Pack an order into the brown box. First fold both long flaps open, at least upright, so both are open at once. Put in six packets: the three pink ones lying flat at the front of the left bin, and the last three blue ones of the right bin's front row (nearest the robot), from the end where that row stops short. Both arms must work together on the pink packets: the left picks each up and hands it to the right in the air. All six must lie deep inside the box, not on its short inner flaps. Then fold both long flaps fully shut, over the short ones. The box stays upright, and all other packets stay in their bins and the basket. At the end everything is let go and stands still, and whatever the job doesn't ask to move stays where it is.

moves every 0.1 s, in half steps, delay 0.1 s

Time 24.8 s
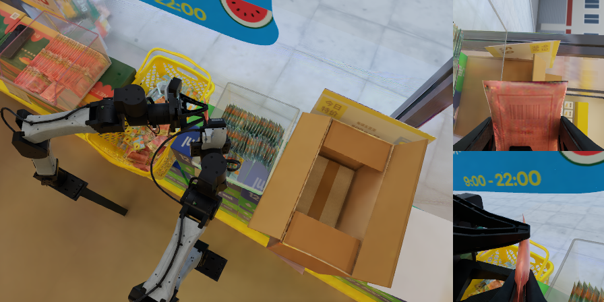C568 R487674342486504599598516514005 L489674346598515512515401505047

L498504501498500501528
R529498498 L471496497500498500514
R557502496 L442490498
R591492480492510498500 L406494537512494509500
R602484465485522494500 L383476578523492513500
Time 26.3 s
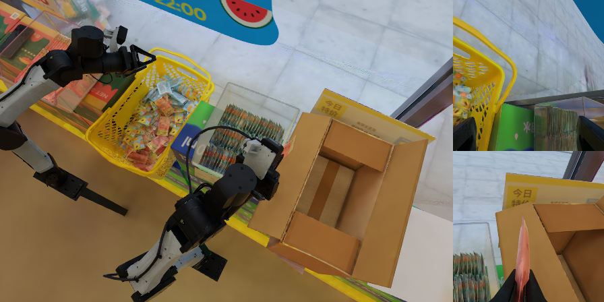C568 R538654302575535556565475428006 L436686403574551543565429473074

R635536397447542506500 L341478568538508536500
R634542411447526508500 L340478562538510536500
R629566452453496514500 L333476545535512535500
R625584487458472518500 L330474527534514536500
R601602518468462524500 L327472505530516538500
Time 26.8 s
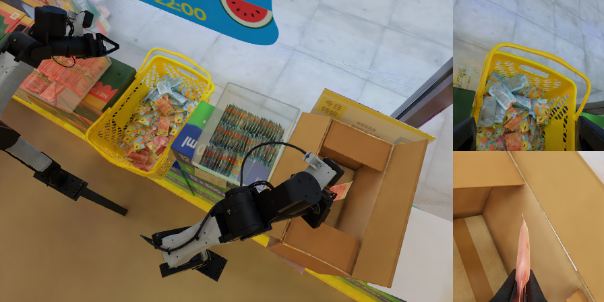C568 R565662284582553524551452429006 L400691418557565551582454466074

R578610535475462530500 L331472494527518538500
R549614539480470534500 L332474480526520536500
R538614532478478535500 L333476470526522536500
R521620518473486538500 L342476447524526535500
R513624507466492539500 L350478429522528536500
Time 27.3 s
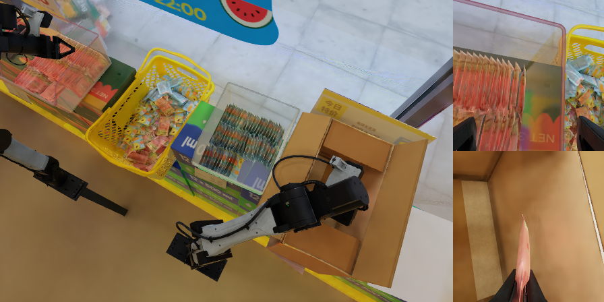C568 R577683286564573523571454447006 L362692416541575552590478461074

R504628503469498540500 L365498423511530537500
R501634502472504540500 L376518422501530540500
R500626504483508536500 L417566452483530544495
R500614509492508532500 L450604479466526546495
R500580512499506523500 L472636495451516543494
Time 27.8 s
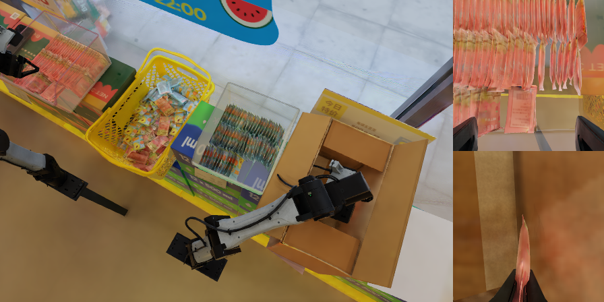C568 R577702286549587509579460454006 L339699404527588540587496450069

R498554513502504517500 L480650502441508541500
R498540513504502511500 L481622499451502536500
R497538515504502511500 L484590495463498529500
R496536514504502511500 L485550492478496519500
R496532514504502511500 L489526492490494510500
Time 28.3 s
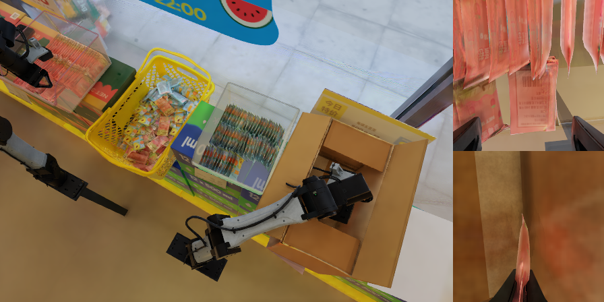C568 R577705286547588507580461453006 L337721405509599511584498445066

R497528511503502510500 L492516493494494506500
R499520510504502507500 L495512491495496503500
R499516507503500505500 L498512492494496501500
R501510506 L500512491496496500500
R502504504 L501510493
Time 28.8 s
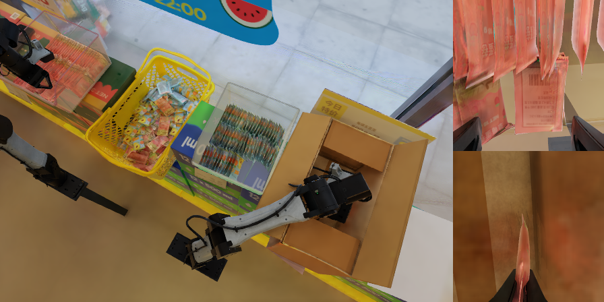C568 R577708287544590508580465452006 L336722404507599509585499447066

L500506496
hold
hold
hold
hold
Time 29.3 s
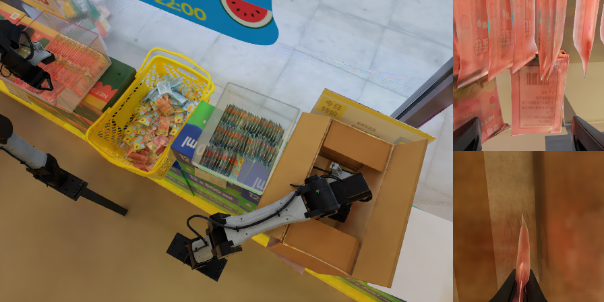C568 R577709287543590508581466452006 L336723404506600508585499448066

R500498500500500500529 L511512499497502504495
R500498500500500500529 L520528498492504507495
R500496500499500498517 L519534497490504507500
R500496500 L512536498490502507500
R500468496498498492500 L503534501493498504500
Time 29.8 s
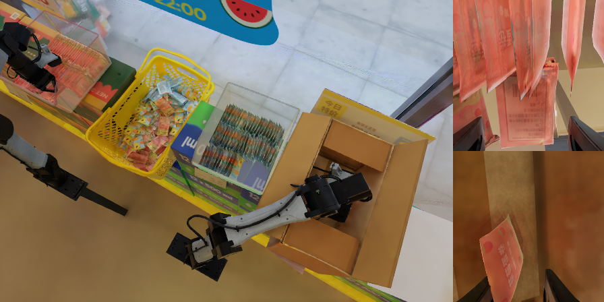C568 R577709287543590508581466452033 L339727403504600505584500445062

R500442491497494486500 L501532502495498503500
R502404499509492475500 L498524501
R505382504520488466500 L497514499
R498376508532492462500 L498506501498500501495
R489370506541496462500 L499504503498500501495
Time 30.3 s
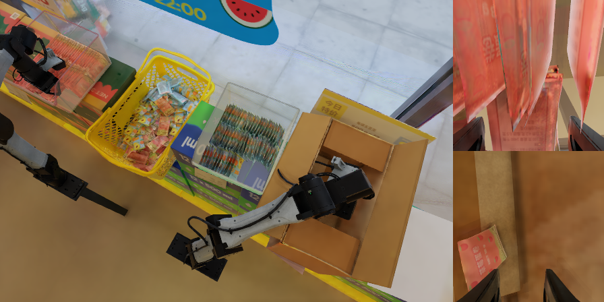C568 R579692289558579520576457451033 L339731403503600503584500446058

R467362490538502461500 L498504501498500501492
R446352480535506460500 L498504501498500501492
R413354474534518461500 L500504500497500499492
R394366473534528466500 L501502502497500499492
R385396476532538476500 L499490498499500498492
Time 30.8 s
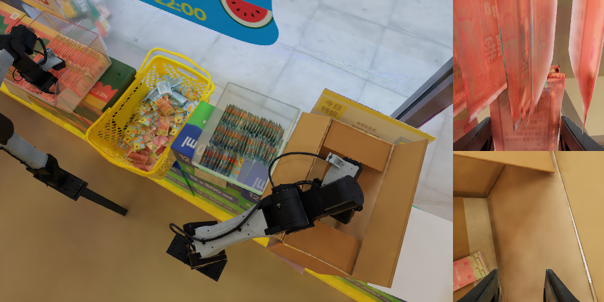C568 R570668287576558530562451439033 L339731403502600503584500446049

R392418481532544483500 L496478493499500498495
R422456495527530492500 L496454497507500496495
R448484501522516499500 L496434502514500492506
R452500524523500501505 L502412508527500483500
R441498546527486499505 L507396517540502474500
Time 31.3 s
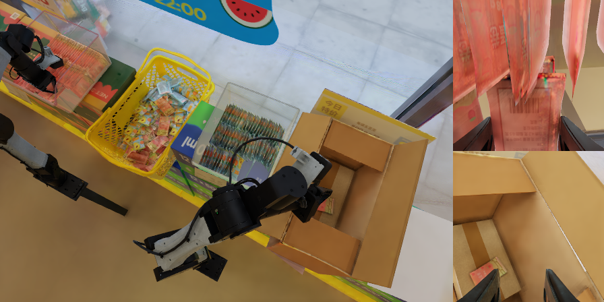C568 R554657290583546531551458425035 L339726403503600505584500446048

R422492558533476498505 L512370505552500462500
R412486564537470496500 L519344492561500453500
R406490570538466500500 L531322485567498443500
R405500572539462504500 L542314486569498438500
R407510567537458509505 L584344511557498437500
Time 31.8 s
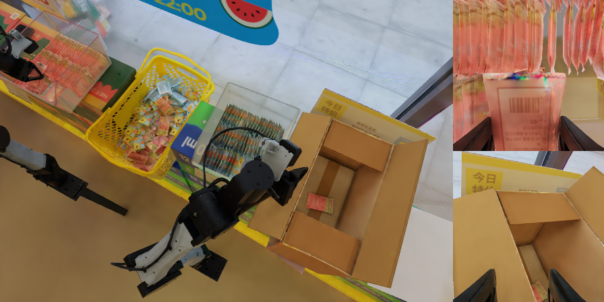C568 R539655305575533557566472430039 L339700404526589538587495451048

R407518564534454511505 L621370539543498438500
R407522555531450515500 L652416554519496442500
R407526551530448518500 L665450556499492448500
R409532545527444520500 L667472548488490452500
R407536542525442521500 L662480539482486455500
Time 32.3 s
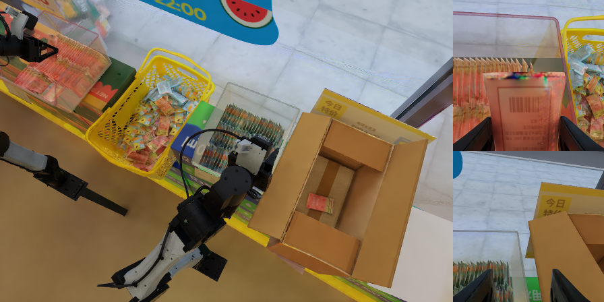C568 R523659316552522583586489449042 L370686417552567552582478447048

R407538535523440522500 L660474518482484458500
R409538529521440523500 L659470507482482458500
R409540525520438523500 L658466494482484458500
R411542521520438523500 L655466488480484459500
R410542519518440524500 L651466468477486458500
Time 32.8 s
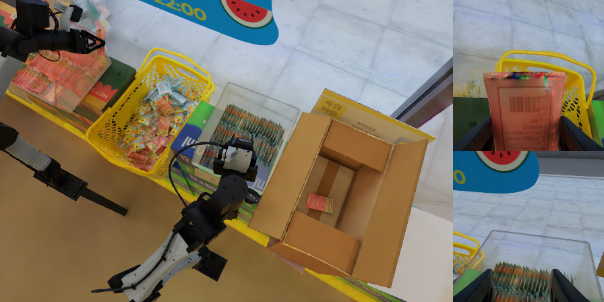C568 R508666324515511598599503485042 L408685417567558546574453452048

R408544516515442524500 L648466454475488459500
R411536512509458520500 L641464437473490458500
R414532510502470517500 L640464431473490458500
R432518505501486511500 L637464425471492459500
R456514503501496506500 L634466420469492460500
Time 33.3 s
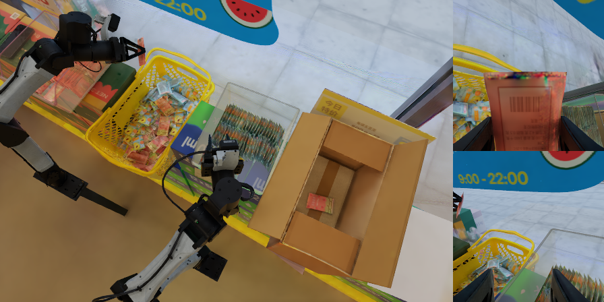C568 R491673328485504599598513514042 L442683402581546537559429461048

R483512502500504504500 L624466410465494460500
R500510500499508503500 L615462398463496461500
R506508499499508503500 L601460384461500462500
R505508497499508503500 L591458375459500463500
R504508498499506503500 L584460370458502464500
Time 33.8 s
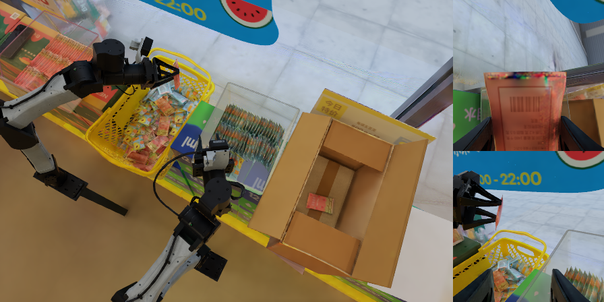C568 R488673328485503599598513515042 L469680377591533524539411477048

R503508496 L583468368457502467500
R504504498 L577478383457502471500
L572482395462502475500
L555476425468500479500
L540464444475498479500
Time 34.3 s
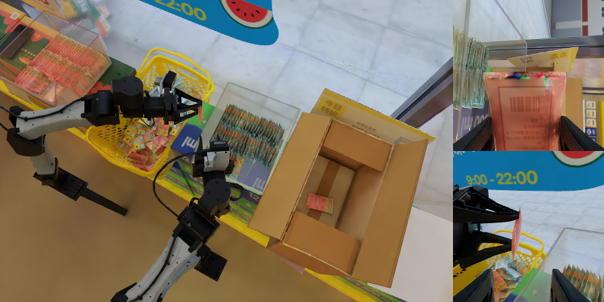C568 R489673328487503599598514512042 L487680349597523511523403499048

L518458474484496484500
L506458494492494486500
L498462505497494490500
L497464506500496491500
L497466504501498490500
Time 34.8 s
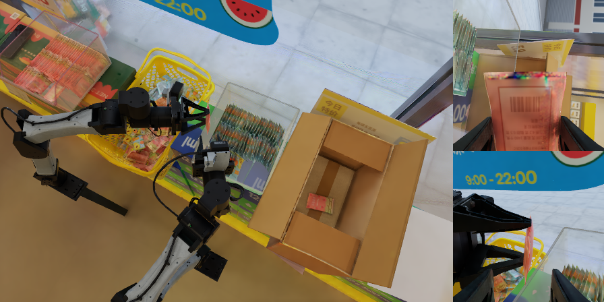C568 R489673328487503599598514512042 L489679346597520511519402506048

L497468504502498492500
L497474504502498495500
L498480501
L500494500
L502506499
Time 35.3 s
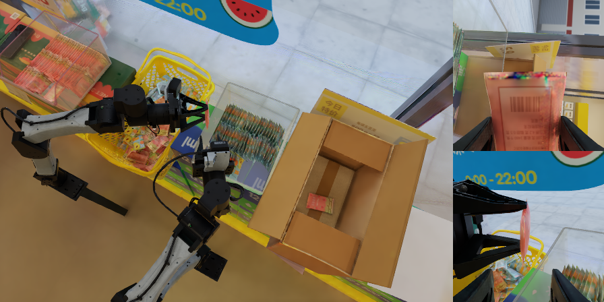C568 R489673328487503599598514512042 L489673346598515513515401506048

L502508499
L502508499
L500504500
hold
hold
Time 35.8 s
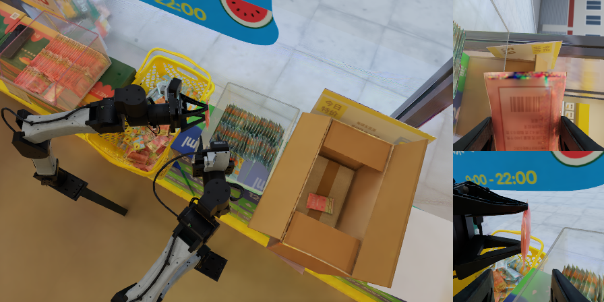C568 R489673328487503599598514512042 L489674346598516513516401506048

R499496519
R499492539
R504496557498502501495
R510494565498506501495
R510484556502508499492
R509474545505510497492
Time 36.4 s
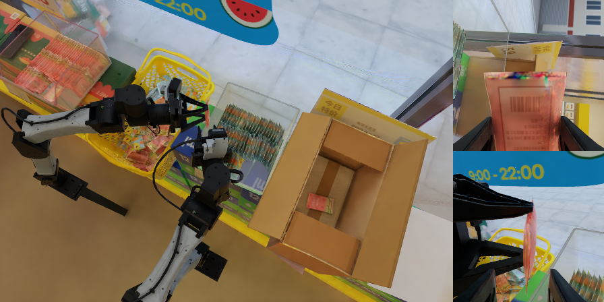C568 R487677339483506598597516516037 L489674346598516513516401506048

R511474524505510497492
R511470508505508497492
R510468501505506497492
R507470501505504497492
R507474501505504497492
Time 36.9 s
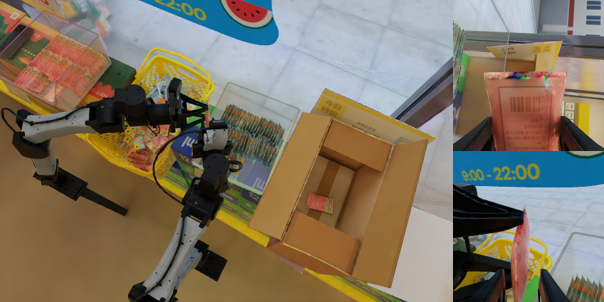C568 R488676342485506599598516514023 L489674346598516513516401506048

R506476499504504498492
R504480500504504498492
R504488500502502499492
R503498501500502500493
R500502500500500500494
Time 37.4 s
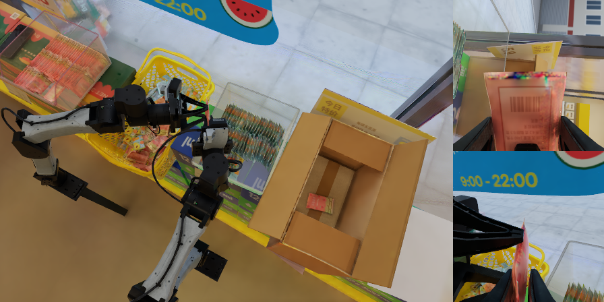C568 R488673342486504599598514513010 L489674346598516513516401506048

R502502499500500500495
R504502500500502500495
R503502501500502500495
R500502500500500500495
R502502499499500498495
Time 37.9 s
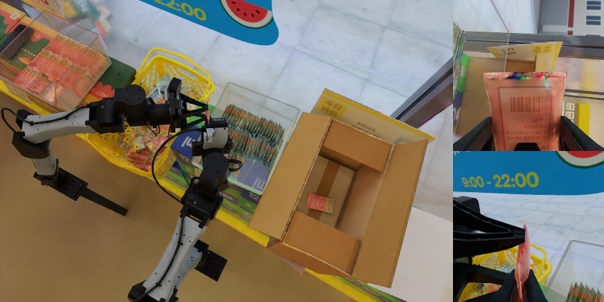C568 R488673342486504599598516513006 L489674346598516513516401506048

R502502499501500497495
R500502500501500497506 L500502500500500500527
L500502500500500500527
R529500498 L471498497500500500514
R558500498 L444494494
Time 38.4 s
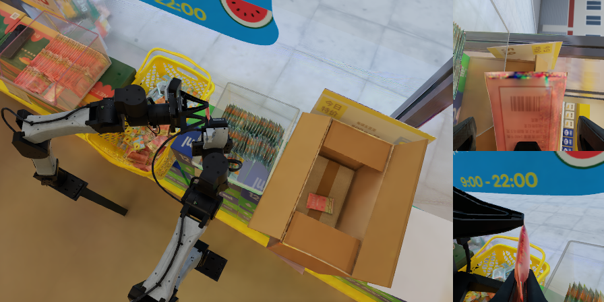C568 R492673342489504599598514510006 L488679346597520513519402506074

R591484478494514497500 L409484534513496507500
R601464459488526491500 L384454575524494507500
R589436433487544480500 L378450619536490512500
R576422422484556470500 L386464646544488517500
R578426414480566468500 L400490646547490524500
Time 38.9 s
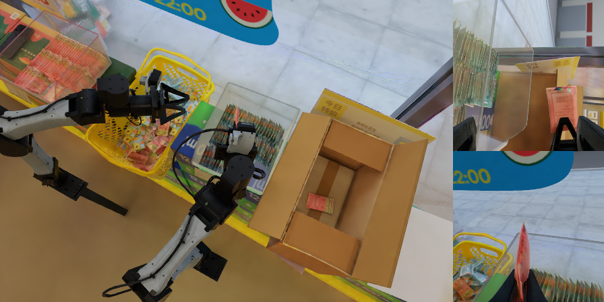C568 R509669334511517598598512487006 L469678363593529523530405495074

R591428407476576465500 L407506639548494529500
R607438399470582466500 L399506632547496531500
R617450393464584472500 L388498625548498533500
R630464379458582477500 L371486607545502532500
R635478372454580482500 L360478594543504533500
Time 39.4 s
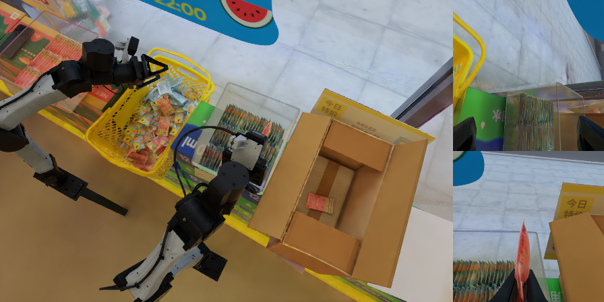C568 R529656311563531571577484438006 L445687395578548540559423476074

R636492369449572489500 L353474582541506533500
R630500370447564495500 L352474579541508533500
R628514384449546498500 L349476571539510534500
R626522402450528500500 L347480563536510537500
R621546441454498507500 L341480543534514536500
